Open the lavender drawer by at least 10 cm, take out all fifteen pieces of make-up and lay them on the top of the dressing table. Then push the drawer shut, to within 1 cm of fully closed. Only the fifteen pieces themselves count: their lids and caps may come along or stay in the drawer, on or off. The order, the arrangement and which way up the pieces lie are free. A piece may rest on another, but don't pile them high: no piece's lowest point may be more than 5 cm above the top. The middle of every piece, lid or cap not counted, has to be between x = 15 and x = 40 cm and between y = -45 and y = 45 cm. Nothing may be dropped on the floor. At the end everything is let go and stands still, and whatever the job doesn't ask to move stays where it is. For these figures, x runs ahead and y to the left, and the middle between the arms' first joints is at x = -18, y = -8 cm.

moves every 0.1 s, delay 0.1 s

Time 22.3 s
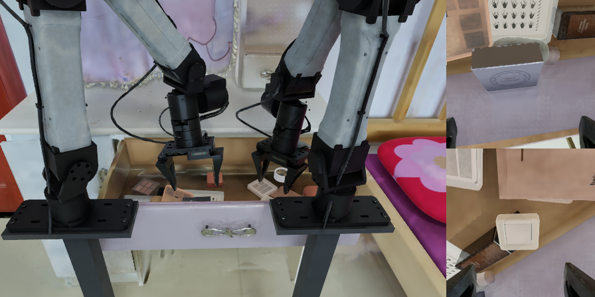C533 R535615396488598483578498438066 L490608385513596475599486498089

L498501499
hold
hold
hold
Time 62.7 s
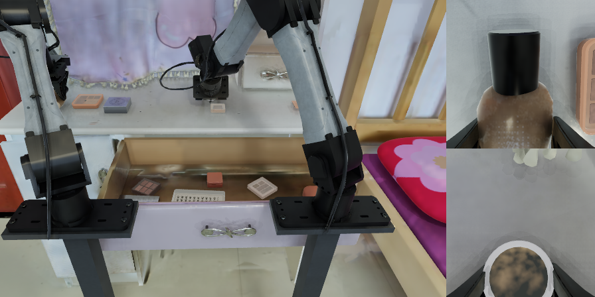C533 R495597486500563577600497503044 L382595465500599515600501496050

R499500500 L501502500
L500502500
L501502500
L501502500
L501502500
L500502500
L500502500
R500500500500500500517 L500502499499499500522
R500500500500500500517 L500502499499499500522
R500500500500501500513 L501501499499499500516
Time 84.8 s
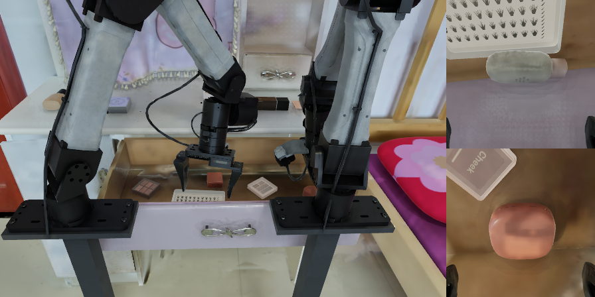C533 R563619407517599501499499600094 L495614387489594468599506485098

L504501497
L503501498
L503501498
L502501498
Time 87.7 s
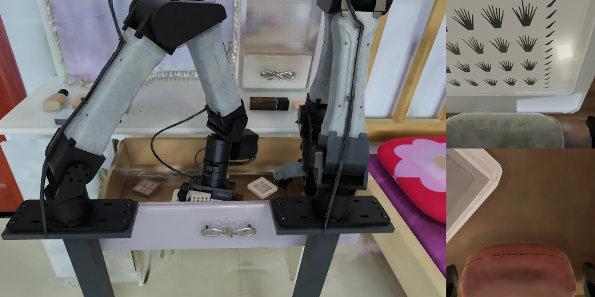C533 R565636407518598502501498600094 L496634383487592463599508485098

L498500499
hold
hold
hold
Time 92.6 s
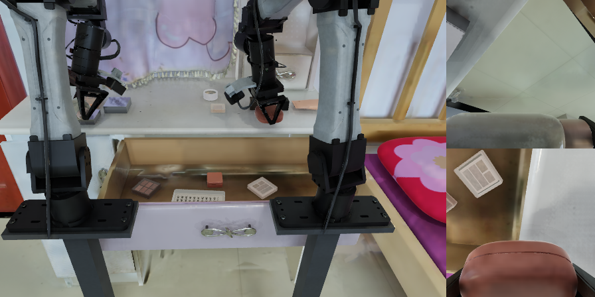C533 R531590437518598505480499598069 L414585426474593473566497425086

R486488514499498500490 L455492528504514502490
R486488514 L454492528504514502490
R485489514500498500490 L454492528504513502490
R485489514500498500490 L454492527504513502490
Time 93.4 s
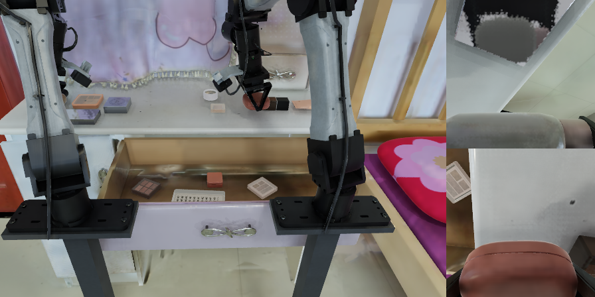C533 R524587448518598506477498597069 L388585439472594480549496413086

R490510507 L454493526503513502490
R492512505 L455495524502513502490
R493507504 L469495515502510502490
R493508504 L478503510501508502490
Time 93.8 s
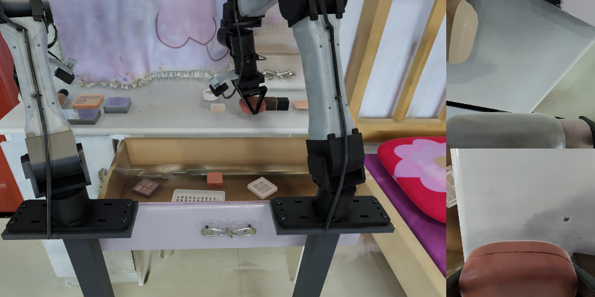C533 R523592450518598504476501597069 L375586446471594485540498409085

R494510503 L484509509502506502490
R494513501 L483514512503504503490
R495510500 L485510511504502503490
R495508501 L487509509504501503490
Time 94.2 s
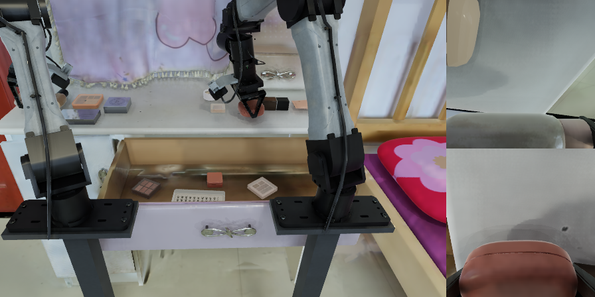C533 R522595450518598504476500597069 L373591446471594484536495407085

R494505502 L490507508504501503490
R495506501 L492508507504500503490
R495506500 L493509506504500503490
R496506499 L493508506504500503490
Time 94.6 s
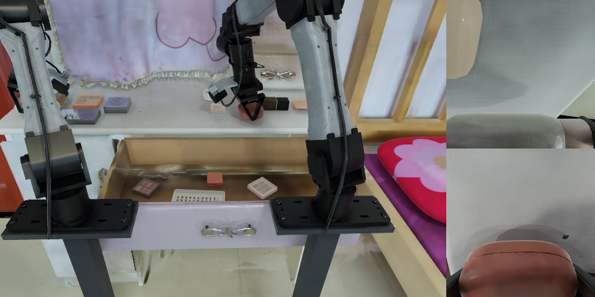C533 R522597450518598505476500597069 L372594446471594484535495406085

R495505500 L492507507504500503490
R495505500 L492505508504500503490
R495504500 L492505507504500503490
R495503500 L493503506504499503490
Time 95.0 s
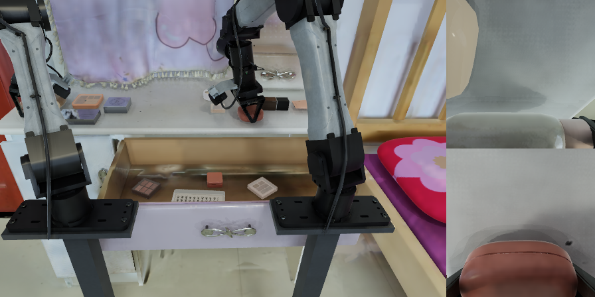C533 R522598451518598505476500597069 L372597447471594485535496406085

R495502499 L493501505504499503490
R496501499 L493499506504499503490
R496501499 L493498506504499503490
R496500499 L493498506504499503490
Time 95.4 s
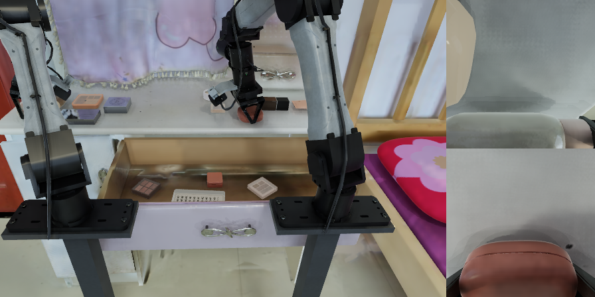C533 R522598451518598505476499597069 L372597447471594485534496406086

R496500499 L493498506504499503490
R498500500 L494498505503499503490
L495498504503499502490
L497498502
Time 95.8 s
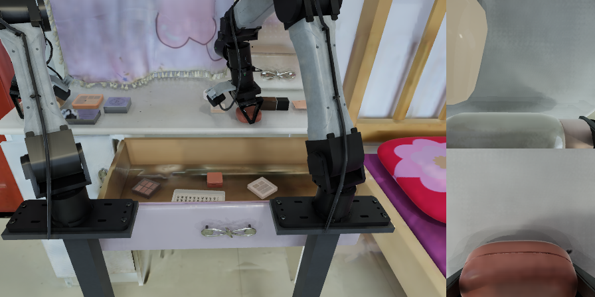C533 R521599450518598505474499597069 L371597448469594487535499406085

L498498501
hold
L500498499
L501498499
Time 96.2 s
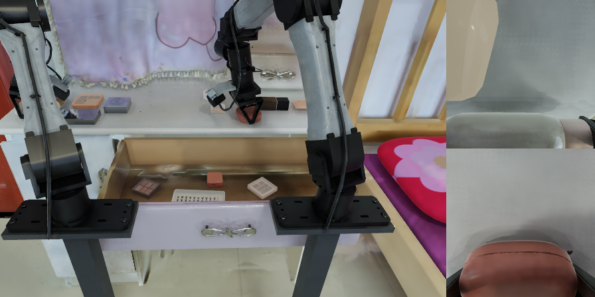C533 R521599450518598505474500597069 L370597448468594488535500406085

L501498499
L501498499
L501498499
L501498499
L501498499
L501498499
R500500501500500500517 L501498499499500500514
R500499501500500500517 L501498499499500500514
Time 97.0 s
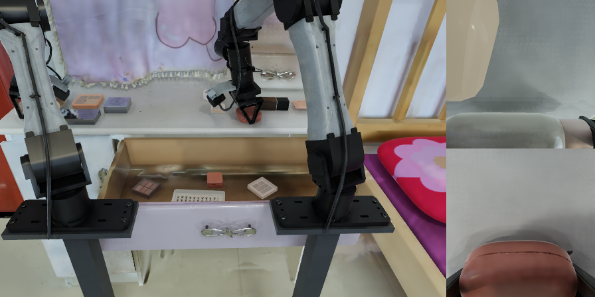C533 R521599450518598505474500597072 L370597448468594488535500406088

R499499500500500500514 L501498499499500500510
R499499500 L500498500
L500498501
L500498502
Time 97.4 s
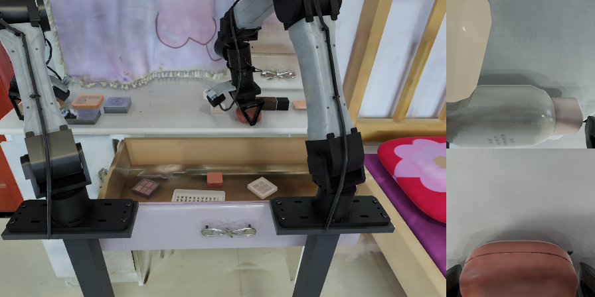C533 R521599450518598505474500597086 L370597448468594487535499406098

R500485500 L500482502
R500472499 L499466503
R502454496 L504453499503498501500
R505441490499501501500 L510447494503496501500
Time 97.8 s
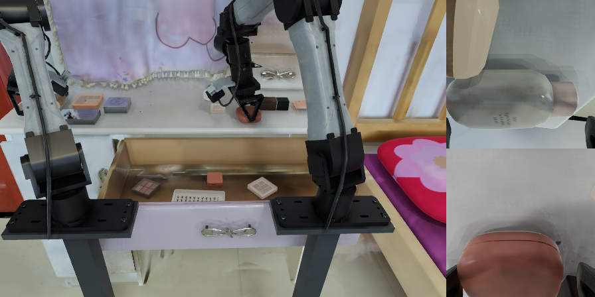C533 R520594452518598506474499597086 L370590449467594488536501407098

R508449485501507505500 L522459484505489502500
R508460482502513509500 L528470482509483503500
R509474480502519512500 L534484479511479504500
R509486480502522514500 L536492483513477506500
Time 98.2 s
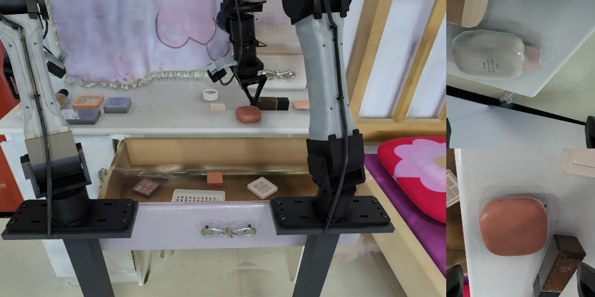C533 R522581450513599508482494598086 L377579441467594488548506413098

R506491480502523515500 L533495488515475507500
R503489484505524517500 L531494490517474508500
R500487488507524518500 L528492490518473509500
R500487490508524518500 L528491488517473510500
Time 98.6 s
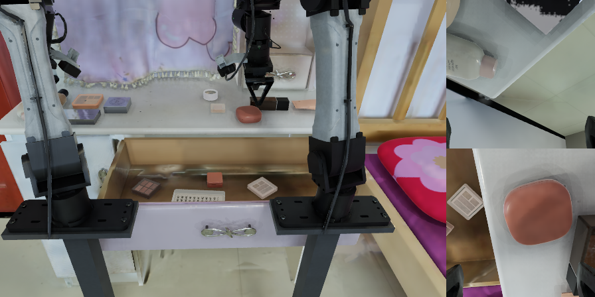C533 R526579444504600507504493600086 L389577434465593491566517427098

R500488490508524518500 L528491488517473510500
R500488491508524518500 L528493488517472509500
R500488492508524519500 L528495487517472509500
R499488493508524519500 L527496486517472509500
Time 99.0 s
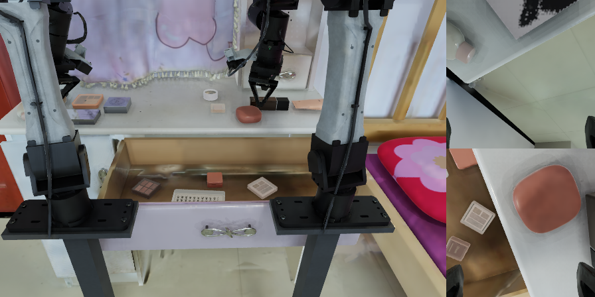C533 R529577439493599512528490596086 L399575428460592494580531449098

R499490494508524519500 L527498487517472509500
R498491494508524519500 L526500488517471509500
R498492495508523519500 L526504489516471509500
R497492496509523519500 L525507489516471509500
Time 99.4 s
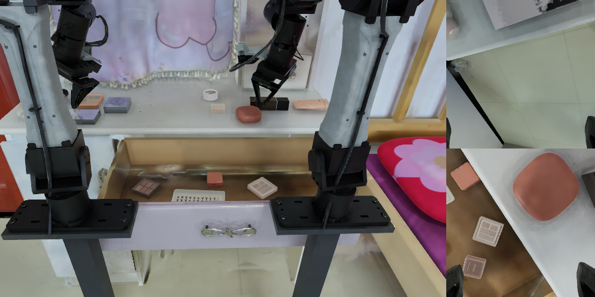C533 R531577435483597520550491586086 L409574423455589496587542475098

R497493498509523519500 L526512488517472507500
R497493499509524519500 L527515489520473505500
R498497497509521517500 L528520492522474503500
R500500495509518516500 L528523497524475503500
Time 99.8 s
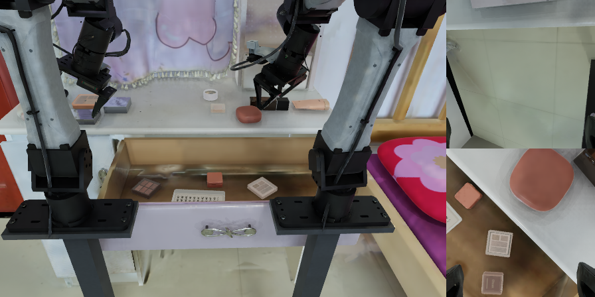C533 R533577431476593529569495572086 L419579417453588497588547502098

R500511493507512512500 L528528502525475502500
R499519493507508509500 L527531505525476502500
R497513498506504506500 L516520508521481502500
R496516500507502505500 L516521509521482502500
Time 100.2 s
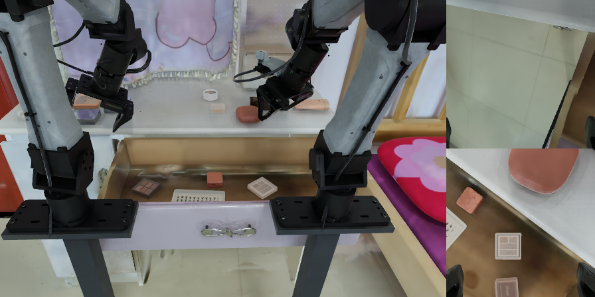C533 R535585425474592531576500565086 L429588414453588504585545527098

R495518504508501505500 L518525509521481502500
R495515503507501505500 L514522506516485503500
R495518502507501505500 L517526506516484502500
R495521504508501505500 L518528506519482503500
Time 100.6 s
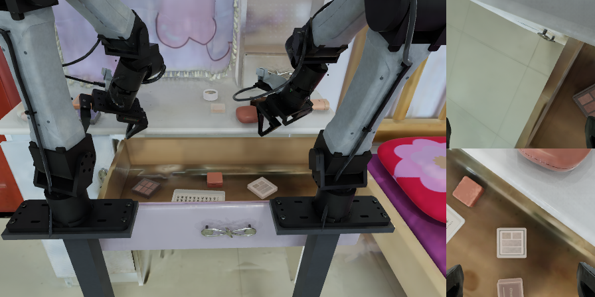C533 R535592423474591533576499565086 L435594415452587510580539546098

R495518502506501504500 L513523504515486503500
R495521502506501504500 L516525503516485503500
R495522504507501504500 L518526505519483502500
R496518503506501504500 L513523504515486503500
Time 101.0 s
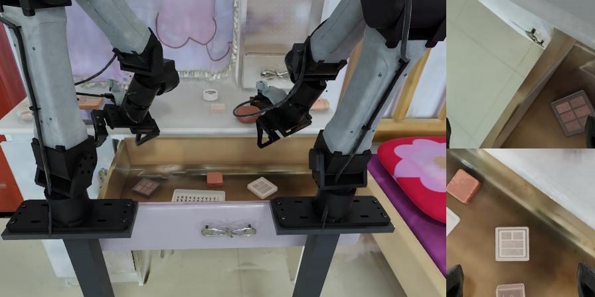C533 R535601421473591533576499564086 L441602414450585514572532561098

R496520502506501504500 L516526502516485503500
R495521505508501504500 L518527503519483502500
R495517504507501504500 L513522503516487503500
R495517503507501504500 L513522502516487502500
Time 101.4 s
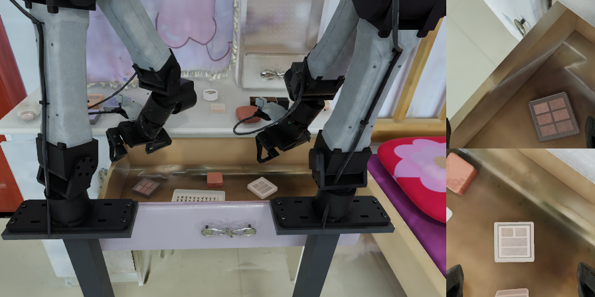C533 R535611417474591531577500564086 L449610413448583518564524573098

R495513508509501504500 L511519503516486502500
R495515506508501504500 L511521501515487503500
R495509506507501504500 L509515502512491503500
R494505508508501504500 L507511505512492503500
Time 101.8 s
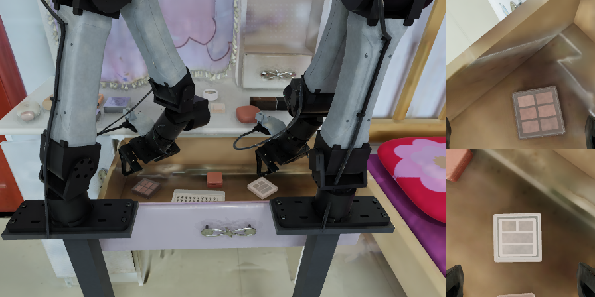C533 R535618415474591532577500564086 L453616412446581521555516582098

R494503508508500504500 L506509505511493503500
R495505505506500503500 L506511503509494503500
R495504503505500503500 L504510501508495504500
R495503504506500503500 L502509501507496504500
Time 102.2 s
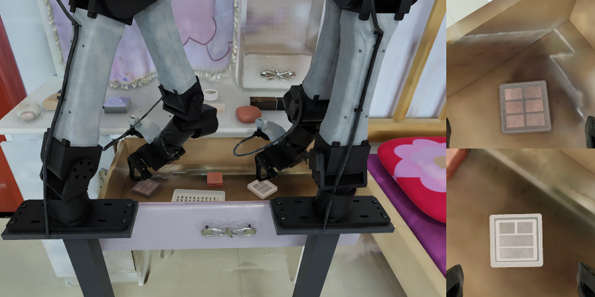C533 R535621416473590534577499564086 L456619413445580523548508587098

R495503503505500503500 L502508502506496504500
R495503502505500503500 L501508501506497504500
R495502503505500503500 L501508501505497504500
R495500503505500503500 L499507500504499505500
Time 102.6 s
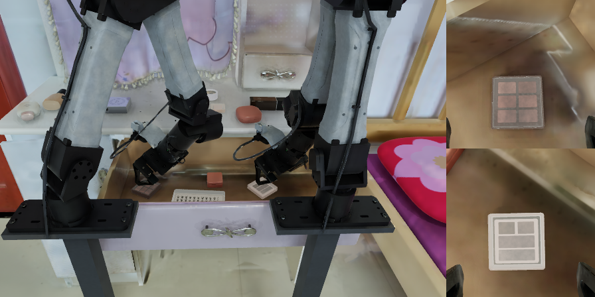C533 R535623416473590534577499564086 L458621413444580524544504590098

R495497504505501503500 L497505500503500505500
R495496504505501503500 L496503500502501505500
R496496503504501503500 L495502500501502505500
R497496502503500503500 L495502500501502505500
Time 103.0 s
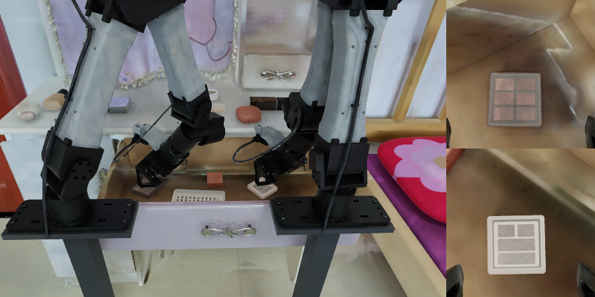C533 R535623416473589536577498564086 L458622413444579524542502591098

R497496501503500503500 L495502500501502505500
R497497501502500502500 L496502499501502505500
R497497501 L497501499500501503500
R497497503
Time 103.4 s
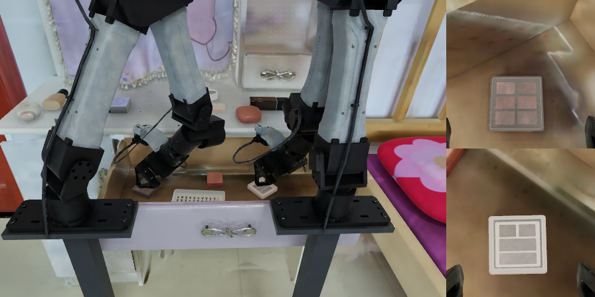C533 R535623416472589537577498563086 L457622413441577526544503590098

R498497502
R498498501
R499498501
hold
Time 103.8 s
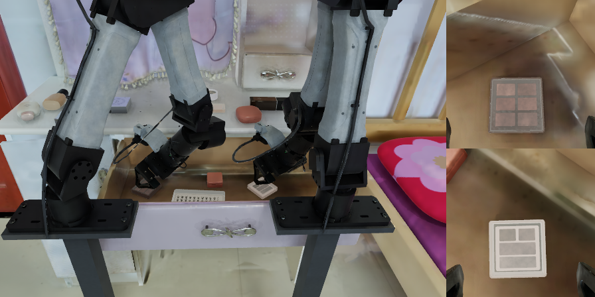C533 R534623417471588538577498563086 L457622413441577526544503590098

hold
hold
hold
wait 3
R498511501 L496510501500500500483
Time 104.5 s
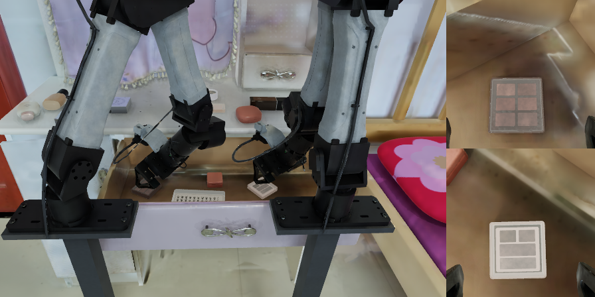C533 R534622417471588538577498564086 L457622413441577526544503590098

R496518504 L493519503500500500483
R495523506 L492524505500501500490
R496518512503501500500 L492522506
R496512517506502501500 L495517507
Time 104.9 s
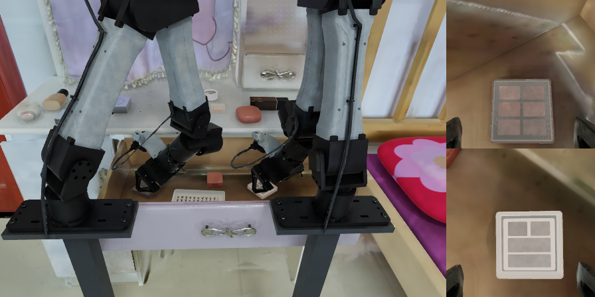C533 R533630414471590533576502565086 L454628413440576524543505590081

R498509517507502500500 L497514507
R499508513505502500500 L497512506
R499507512505501500500 L497510505
R500507511504501499500 L496509505
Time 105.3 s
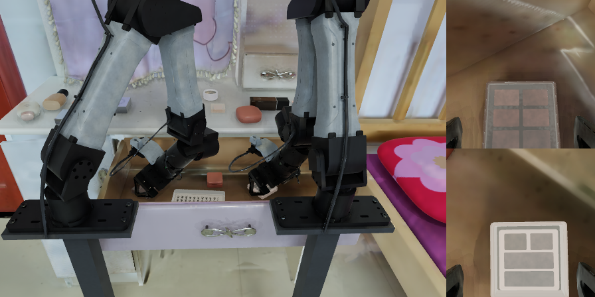C533 R532632417470589535577501564086 L454632413441577525543504590081

R500508508503501499500 L496509504
R500508507503501499500 L495509504
R501507506502502499500 L496506503
R502504505 L498503503
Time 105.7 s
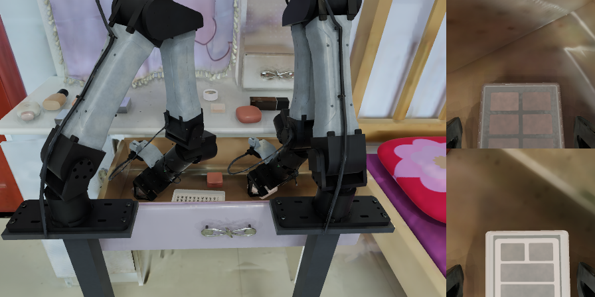C533 R531635417469588536577500564086 L453635414441577525543504590081

R502502505502501499500 L498501503
R503502504 L498501503
R503502503 L498501502
R503502503 L498500502
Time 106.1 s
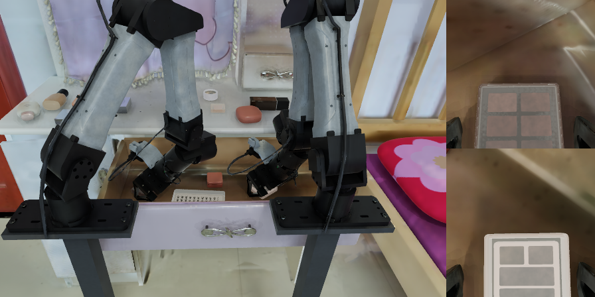C533 R531635418469588537577500564086 L453635414442577526544503590081

R503502502 L498500501
R503502502
R502501501
hold
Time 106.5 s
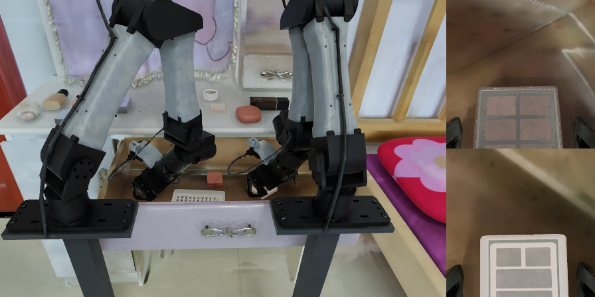C533 R531635419470588538577499564086 L453635414441577527544503590081

hold
hold
hold
R500501499500500499464 L500500500500499500466
